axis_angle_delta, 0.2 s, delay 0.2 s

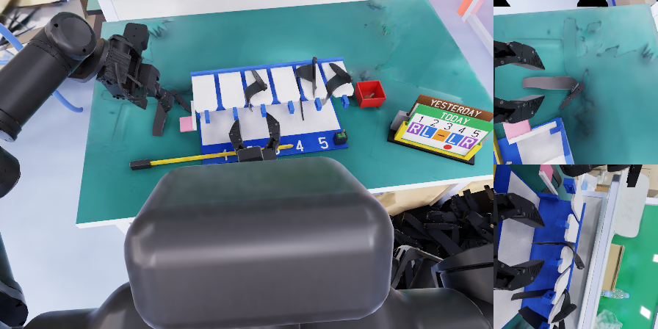R 526 -49 91, 99 5 -9, 6 -98 18, 69. L 602 206 79, 29 -1 -96, -21 -98 -6, 52. Camera 5 4 775, 50 -4 -87, -7 -100 0

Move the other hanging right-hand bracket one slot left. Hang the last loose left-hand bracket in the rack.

right position: 2.2 0.4 -0.1; rotation: 0.59 -0.45 -0.67 1.9; gripper: 2.7
left position: 0.6 -0.1 -2.0; rotation: -0.65 0.25 -0.72 0.7; gripper: 5.2
